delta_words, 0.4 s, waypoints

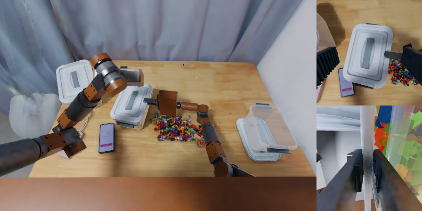R -64 637 462, -97 9 21, 9 100 -2, 11. L -135 485 445, 1 85 53, 100 1 -3, 87. Base. Camera 783, 0 83 57, 100 0 0

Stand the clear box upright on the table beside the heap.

R right 7 up 1 near 1 tipaway 0 close 11 L right 0 open 1 B500500500
